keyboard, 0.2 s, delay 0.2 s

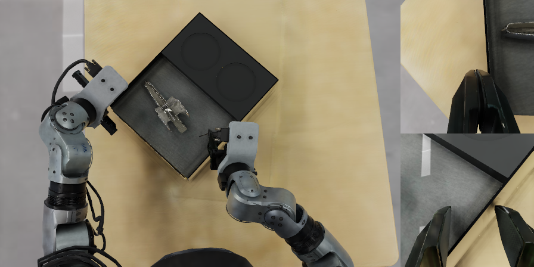R 45 792 145, -16 66 73, 96 26 -2, 39. L -160 777 234, 37 72 59, 68 22 -70, 0. Camera 859, 0 98 19, 100 0 0

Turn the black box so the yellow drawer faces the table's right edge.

R> d6 r1 w1 q1 l1 x6 L> d3 s10 i1 e1
